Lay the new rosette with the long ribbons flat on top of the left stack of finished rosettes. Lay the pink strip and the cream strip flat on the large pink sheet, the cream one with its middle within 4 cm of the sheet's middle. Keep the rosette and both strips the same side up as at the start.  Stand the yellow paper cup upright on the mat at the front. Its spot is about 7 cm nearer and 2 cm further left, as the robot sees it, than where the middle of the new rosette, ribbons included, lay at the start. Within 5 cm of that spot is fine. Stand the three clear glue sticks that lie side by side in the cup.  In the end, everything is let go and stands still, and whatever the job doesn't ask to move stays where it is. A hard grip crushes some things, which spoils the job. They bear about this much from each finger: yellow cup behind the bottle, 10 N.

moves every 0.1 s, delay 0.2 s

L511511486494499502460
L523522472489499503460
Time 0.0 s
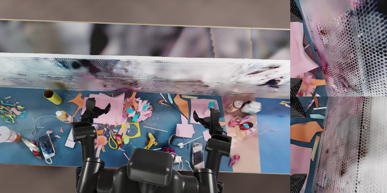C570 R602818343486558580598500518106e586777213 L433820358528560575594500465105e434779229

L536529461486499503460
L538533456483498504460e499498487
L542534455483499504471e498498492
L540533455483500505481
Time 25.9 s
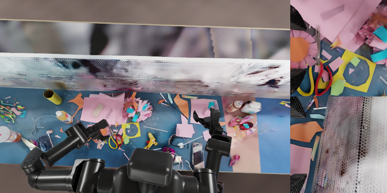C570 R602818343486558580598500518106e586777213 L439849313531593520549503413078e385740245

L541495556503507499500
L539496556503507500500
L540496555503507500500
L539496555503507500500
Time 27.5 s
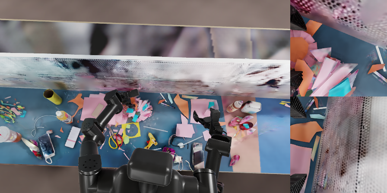C570 R602818343486558580598500518106e586777213 L484862371536591520526511404081e439760287

L500500500500500500507
hold
hold
hold
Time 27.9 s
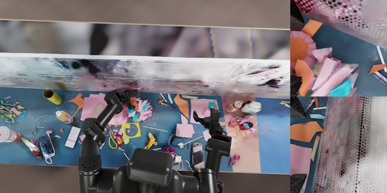C570 R602818343486558580598500518106e586777213 L484861371536591520526511404098e437760287

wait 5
L499479498500499500494
L498459496501499500494
L486447495503493498495
L473446493504486497500
L458456495506480497500
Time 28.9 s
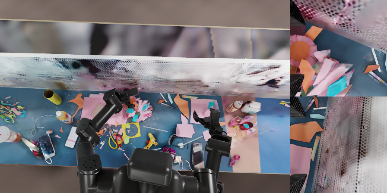C570 R602818343486558580598500518106e586777213 L482848370536590523531512406093e428760283

L455466496506477496500
L451474493505476496500
L451473495506476496500
L450473495506475496500e496516464
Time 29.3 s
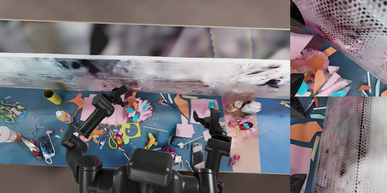C570 R602818343486558580598500518106e586777213 L463832370529586542560517422092e414762271

L449473495506475496500e504518466
L450474495506475496500
L449474495506475496500
L450473495506475496500
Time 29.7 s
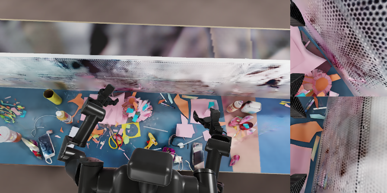C570 R602818343486558580598500518106e586777213 L442821369515581557585519450092e413767259

L448473495506475496500
L445474494507475496500
L442476492507475497500
L439480488506475496500
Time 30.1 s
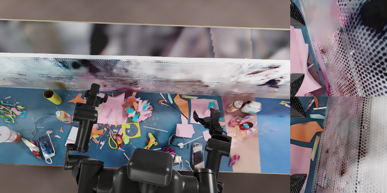C570 R602818343486558580598500518106e586777213 L424811368500575566596518480092e419772253

L436481487506475496500
L433484485506476497500
L433487484506479497500
L433493481505481497500
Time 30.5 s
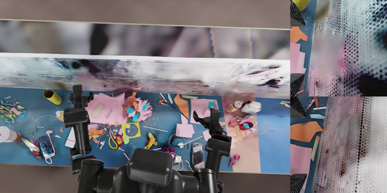C570 R602818343486558580598500518106e586777213 L398803365479570568598513517092e426776252

L432497478504482497500
L433502478504483497500
L433504479504483498500
L439521490503484498500
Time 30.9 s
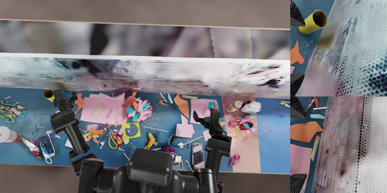C570 R602818343486558580598500518106e586777213 L371800359464566566590507542092e428776253

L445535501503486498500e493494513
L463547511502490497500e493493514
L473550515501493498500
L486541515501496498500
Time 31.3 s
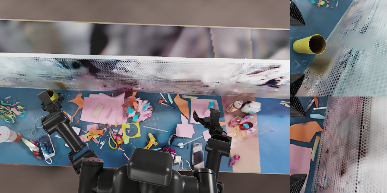C570 R602818343486558580598500518106e586777213 L347809358452564560580502561092e426774258

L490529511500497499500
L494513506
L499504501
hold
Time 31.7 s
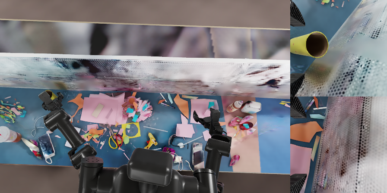C570 R602818343486558580598500518106e586777213 L341823363450564558576500565092e425772263

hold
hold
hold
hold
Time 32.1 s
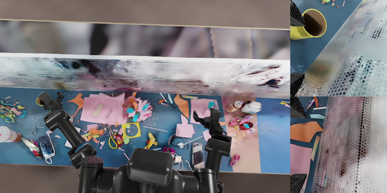C570 R602818343486558580598500518106e586777213 L341824364450564558576500565092e425771264

L487500487499497499500
L475500474499495499500
L472499473500495499500
L479502477499496499500
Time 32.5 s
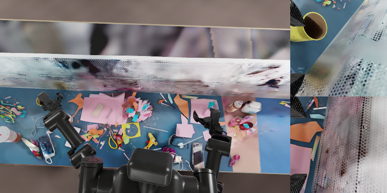C570 R602818343486558580598500518106e586777213 L336823359448564556573500568092e423771263

L490502488
L497502495
L500502498
L500502498
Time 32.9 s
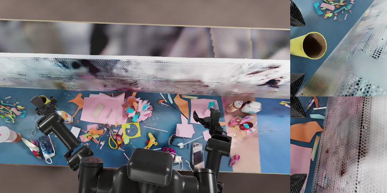C570 R602818343486558580598500518106e586777213 L330823354446565554571500570092e421771262

L500502499
L500502499
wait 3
L490510504500500500495
L479519507500500500495
L479522513500500499495
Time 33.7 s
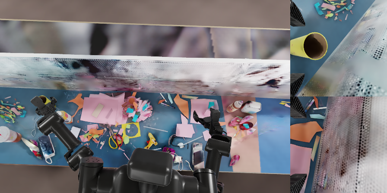C570 R602818343486558580598500518106e586777213 L329825354446565553571500571092e420770262

L482522517500500499495
L489517516
L493512512
L497506507500501500495
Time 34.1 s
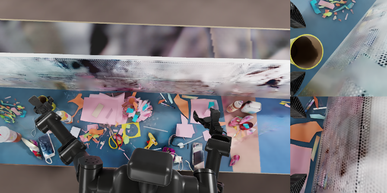C570 R602818343486558580598500518106e586777213 L321833359446565553570500571086e412762269

L501501503500500500495
L501500502500500500495
L501500502500500500495
L500499501500501500495
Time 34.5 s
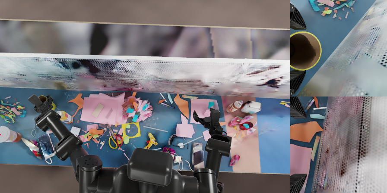C570 R602818343486558580598500518106e586777213 L320836361446565553570500571081e409756274

L500498502500501500495
L500499501499500501495
L500500500500500500495
L501500501500500500495
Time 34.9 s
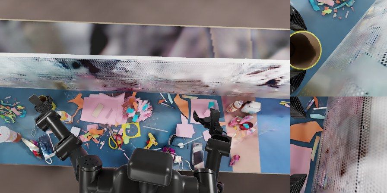C570 R602818343486558580598500518106e586777213 L319835361446565553570500571075e409756274

L501500500500500500495
hold
hold
L500495500500500500508
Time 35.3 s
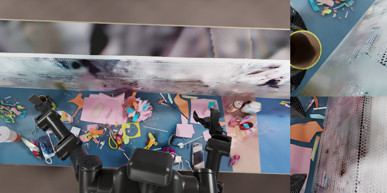C570 R602818343486558580598500518106e586777213 L320835361446565554571500571073e409756274

L500489500
L502471497
L506458492
L501469495
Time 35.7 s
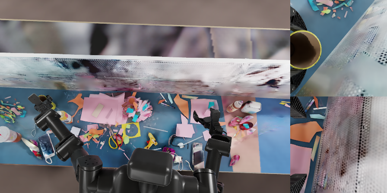C570 R602818343486558580598500518106e586777213 L321830361447566553571500570073e411759272

L498488498
L500501498
hold
hold
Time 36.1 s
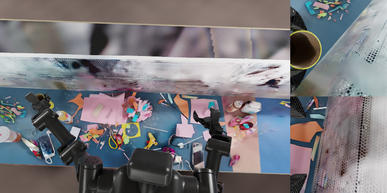C570 R602818343486558580598500518106e586777213 L322823360447565554571500570073e413764266

hold
L504494480500506500500
L509488462500512500500
L510485443499516501500
Re510496497 L514484438499519501500
Re512495497 L517485434498519502500
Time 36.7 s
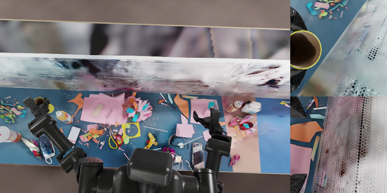C570 R602818343486558580598500518106e586777213 L325819350455565561579498561073e412767255

R501501499 L521485435499520502500
L527491444499518501500
L528497451498515501500
L531498466499514501500
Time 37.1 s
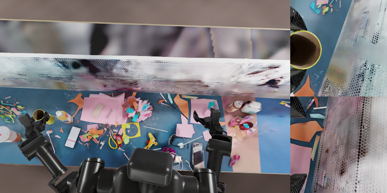C570 R603817343486558580598500518106e588776212 L334813323476565572594499533073e411769224

Re511495497 L529500472499512501500
R481506494497493497460e517493497 L544502476500516499500
R462512488493486495460 L557504476501520498500
R444514485491482495460 L563507482501521497500
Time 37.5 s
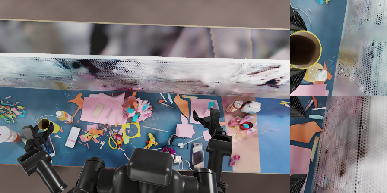C570 R601818343485559579598499519104e590775212 L347812312489565576599499515073e414766208

R441515485491480493460 L566509489501522496500
R438514485491479493460 L568509495502522495500
R438514485491479493462 L568510497502522495500
R437513485491479493476 L569509499502522495500e498488487
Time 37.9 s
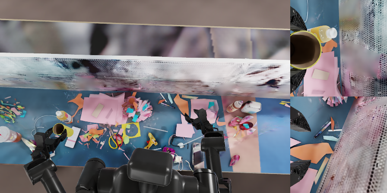C570 R580825337472571565590496543053e597773215 L372814306516562577599495483073e419762195

R438514485491479493489 L569509499502522495500e494488490
R438514485491479494500 L570510497502522495500
R440515484490479493500 L570509498502522494500
R441515484490479492500 L569509499502522494500
